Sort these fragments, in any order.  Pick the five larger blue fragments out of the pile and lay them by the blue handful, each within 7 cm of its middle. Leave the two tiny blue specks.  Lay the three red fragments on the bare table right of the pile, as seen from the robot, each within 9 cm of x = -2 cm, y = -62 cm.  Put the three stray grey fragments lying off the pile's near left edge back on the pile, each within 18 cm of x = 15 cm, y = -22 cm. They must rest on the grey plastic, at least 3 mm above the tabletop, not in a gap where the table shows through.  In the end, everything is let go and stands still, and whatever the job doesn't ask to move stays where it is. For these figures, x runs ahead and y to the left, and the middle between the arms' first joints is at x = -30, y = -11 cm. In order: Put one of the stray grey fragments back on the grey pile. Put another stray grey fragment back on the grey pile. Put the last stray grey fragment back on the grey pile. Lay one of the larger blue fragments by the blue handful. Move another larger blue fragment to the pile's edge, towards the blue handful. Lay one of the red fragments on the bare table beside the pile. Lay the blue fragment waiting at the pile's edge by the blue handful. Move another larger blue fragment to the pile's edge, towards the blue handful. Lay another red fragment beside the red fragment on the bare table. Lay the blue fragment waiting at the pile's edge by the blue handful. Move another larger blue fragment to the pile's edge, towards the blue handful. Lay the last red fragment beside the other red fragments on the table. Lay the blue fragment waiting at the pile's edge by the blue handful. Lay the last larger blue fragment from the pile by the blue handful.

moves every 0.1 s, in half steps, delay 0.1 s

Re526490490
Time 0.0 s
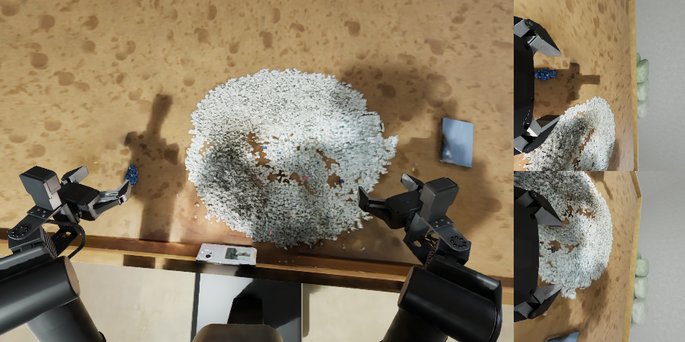C579 R577651276477560577596502527107e569641162 L416653281525560576596498471107e421643166

Re552478480
R507502495e563470476
R507502495e563466476
R508502496e560464479
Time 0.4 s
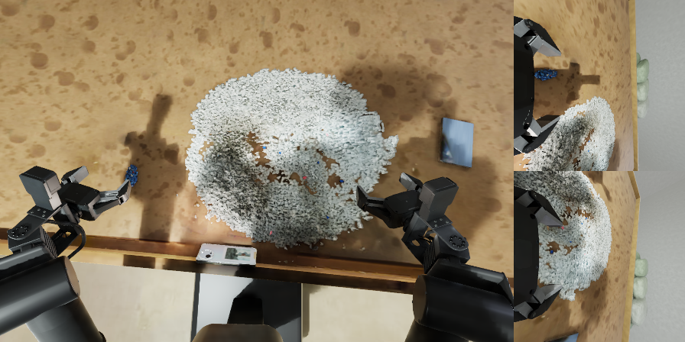C579 R576651276477559577596503527107e578637159 L416653281525560576596498471107e421643166

R508504496e559460481
R508506496e558458482
R507506495e557454484
R505506497e555452485
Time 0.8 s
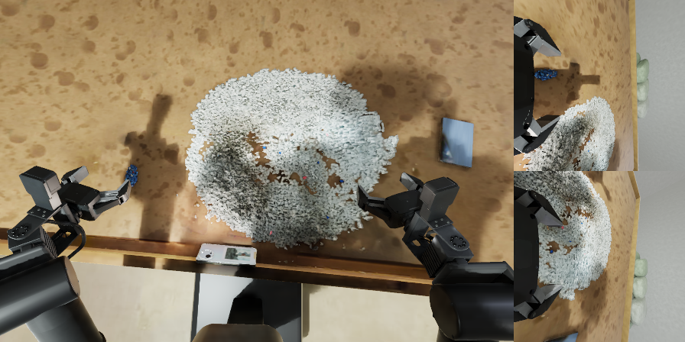C579 R576651277477559577596503527107e590629155 L416653281525560576596498471107e421643166

R505506497e553450488
R507506495e552448490
R504506495e546450493
R504508495
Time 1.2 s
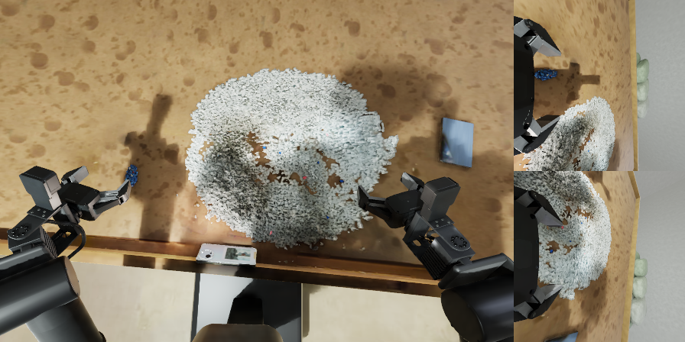C579 R576650277477559577596503527107e600620153 L416653281525560576596498471107e421643166

R504506495
hold
hold
hold
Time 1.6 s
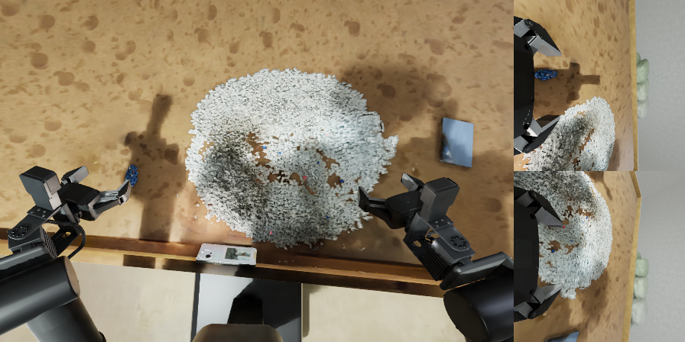C579 R577651276477560577596502527107e602617153 L416653281525560576596498471107e420642166

Le473490492
Le447478483
L491500495e435472479
L490502497e435468479
L490502497e435464482
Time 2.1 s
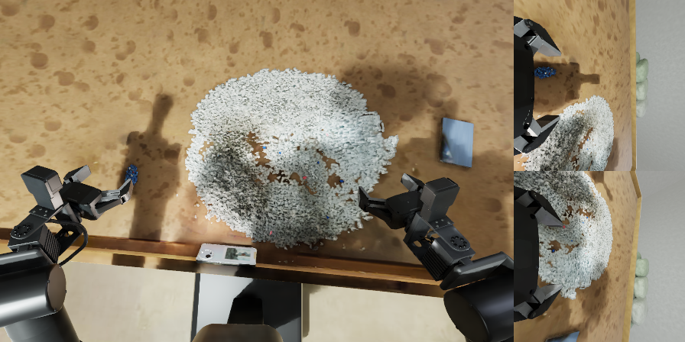C579 R577651276477560577596502527107e602617153 L417652281526560576595496470107e411638163

L488502496e437462483
L490504497e440458485
L491504498e442456487
L493504497e443452488
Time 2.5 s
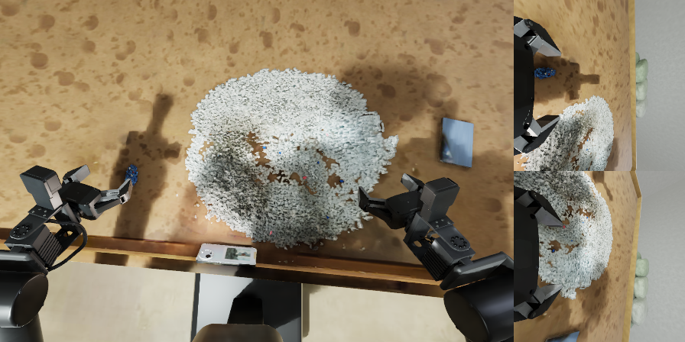C579 R577651276477560577596502527107e602617153 L417652281526559576595497470107e399631161

L493504497e445450489
L493506497e447448493
L494506495e448446494
L494506495
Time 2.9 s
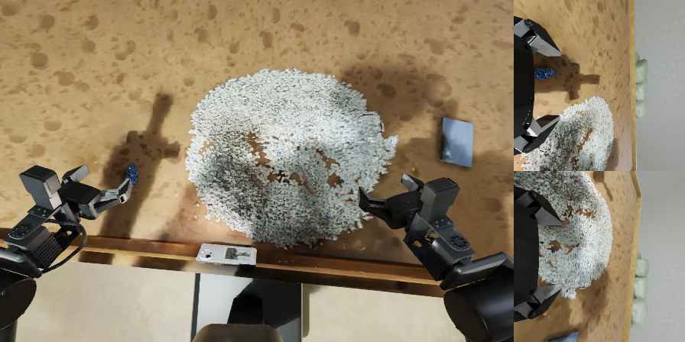C579 R577651276477560577596502527107e602617153 L416652281525559576596497471107e388622159

L495506496
hold
hold
hold
L503506490493504505460
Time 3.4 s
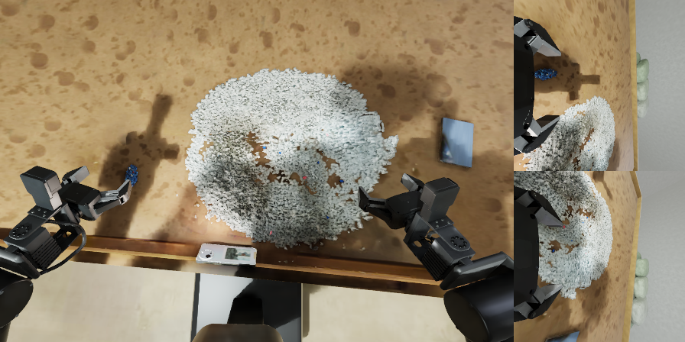C579 R577651276477560577596502527107e602617153 L416653281525560576595497470107e385618159

L511512480485508509460
L523520465473516517460
L530526453463522524460
L539530444455530531463
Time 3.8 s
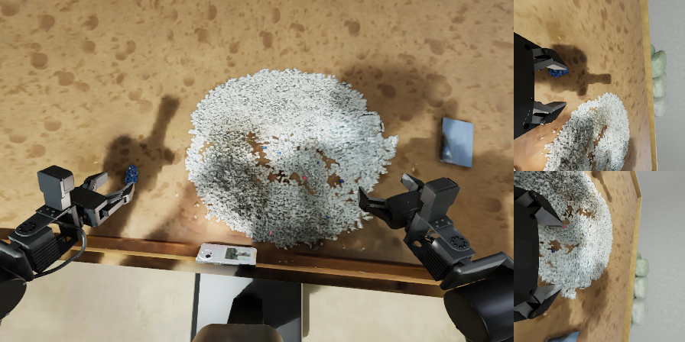C579 R577651276477560577596502527107e602617153 L419658273524575562593500463061e380616166

L543532440451534533475e457480653
L539526454458532530489e446436654
L529532451457530532500e449402657
L515532458462524528500e474422632
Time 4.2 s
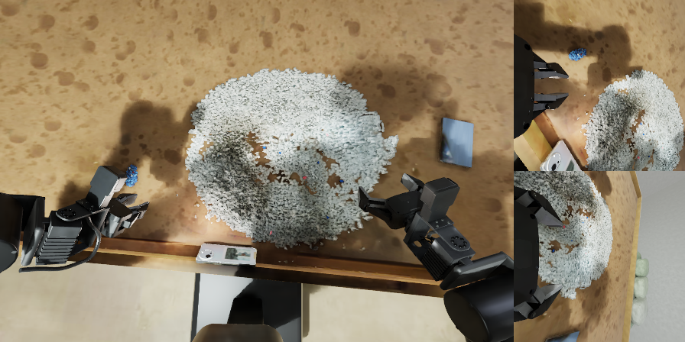C579 R577651276477560577596502527107e602617153 L429665260518594529583501444031e372611191

L507528465466520527500e502458609
L504522483477514520500e512484578
L503516500488510511500
L502506504496504505500
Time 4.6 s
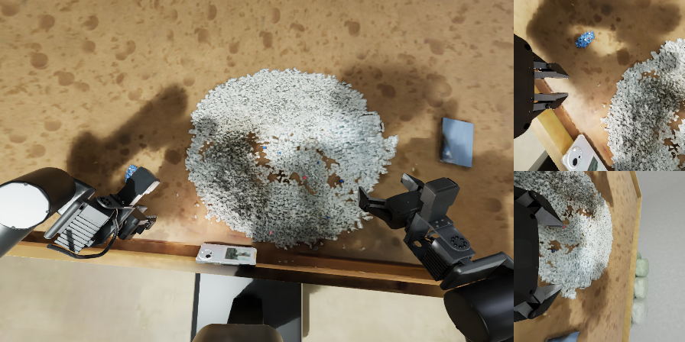C579 R577651276477560577596502527107e602617153 L431671253506600507576500434030e371603210

hold
hold
hold
hold
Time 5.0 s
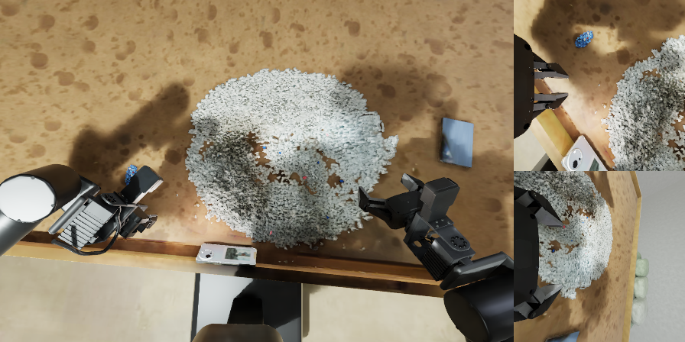C579 R577651276477560577596502527107e602617153 L431671253504600506575501434030e372603213

L509494507
L516488518497498500500
L534490547497496500500
L549494570499494502500e537498578
L564502587499492502500e552498592
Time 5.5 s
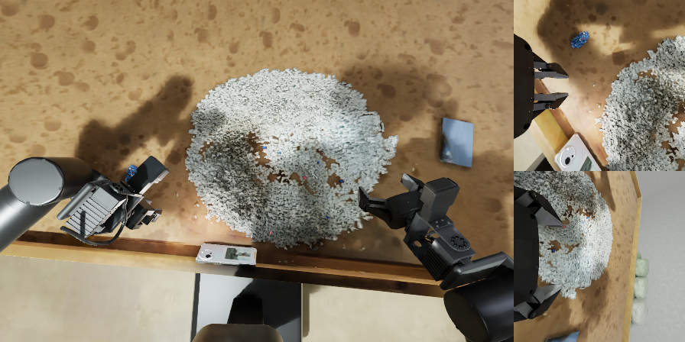C579 R577651276477560577596502527107e602617153 L436670259504600503577499436030e376604220

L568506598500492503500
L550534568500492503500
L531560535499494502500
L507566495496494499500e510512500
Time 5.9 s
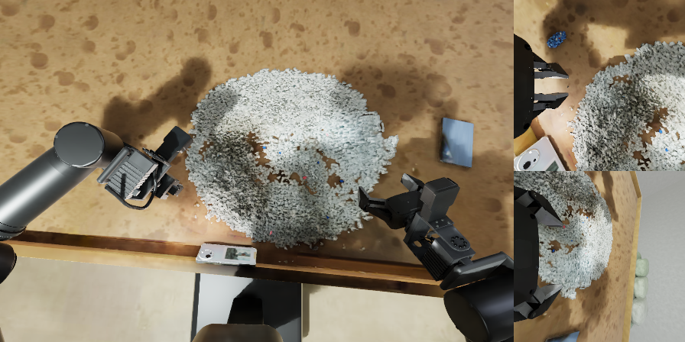C579 R577651276477560577596502527107e602617153 L446675274501600503580501441030e386606234

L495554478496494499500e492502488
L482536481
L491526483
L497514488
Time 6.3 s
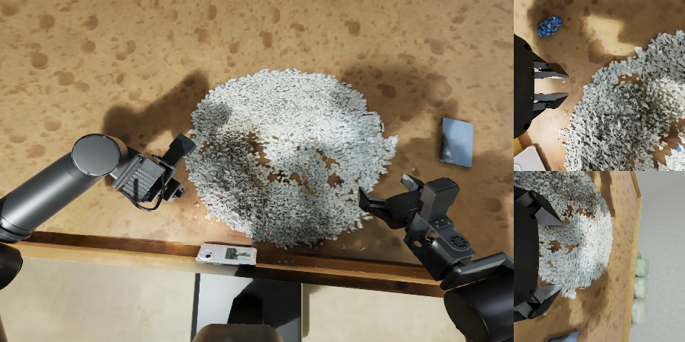C579 R577651276477560577596502527107e602617153 L445685272501600501582500443030e387609233

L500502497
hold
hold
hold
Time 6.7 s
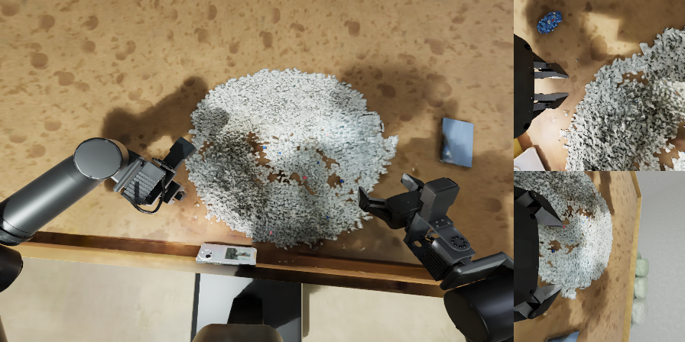C579 R577651276477560577596502527107e602617153 L445687271501600501582500443030e387609232

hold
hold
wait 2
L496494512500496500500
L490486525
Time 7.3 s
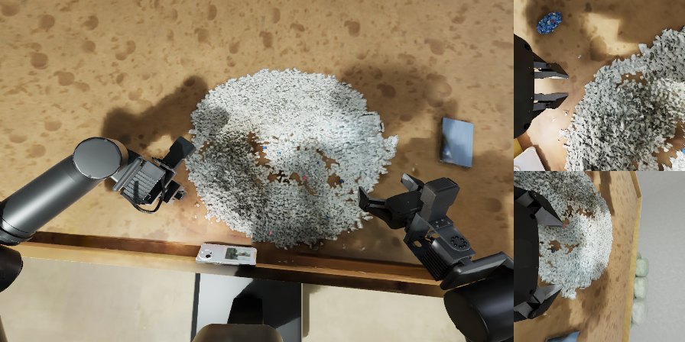C579 R577651276477560577596502527107e602617153 L445686271501600501583499444030e387609233

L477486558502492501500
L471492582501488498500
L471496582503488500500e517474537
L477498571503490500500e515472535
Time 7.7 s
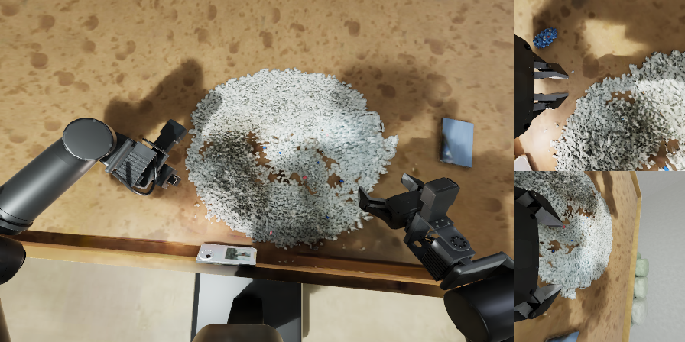C579 R577651276477560577596502527107e602617153 L440685282502600501586499449030e389607236

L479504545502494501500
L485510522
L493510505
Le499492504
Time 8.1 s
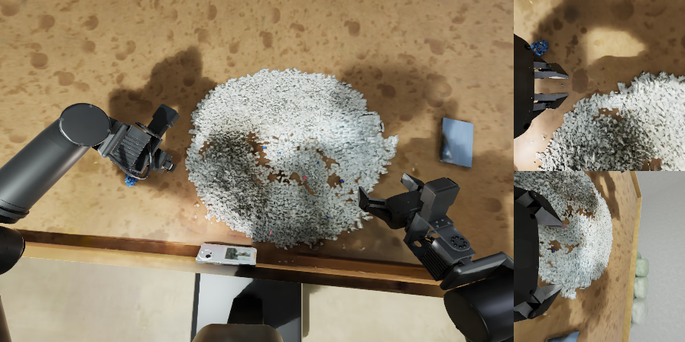C579 R577651276477560577596502527107e602617153 L436686291502600502588499452030e391604240

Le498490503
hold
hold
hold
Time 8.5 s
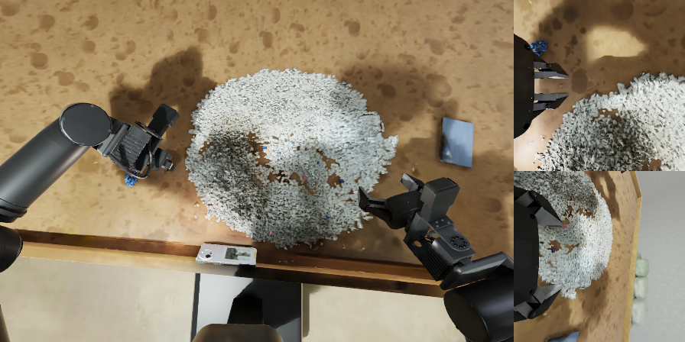C579 R577651276477560577596502527107e602617153 L436686291502600502588499452030e391603241

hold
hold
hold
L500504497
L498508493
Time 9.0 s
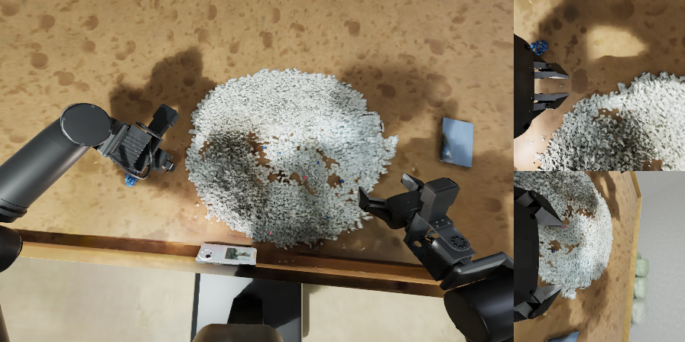C579 R577651276477560577596502527107e602617153 L436686291502600502588499452030e391603240

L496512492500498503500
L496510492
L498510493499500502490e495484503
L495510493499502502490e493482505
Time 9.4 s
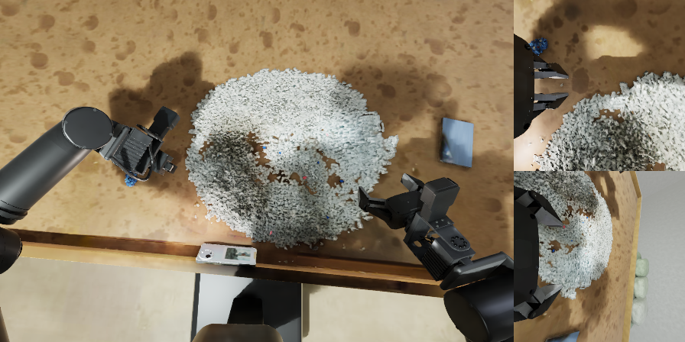C579 R577651276477560577596502527107e602617153 L436688290501600502588500453029e390603240

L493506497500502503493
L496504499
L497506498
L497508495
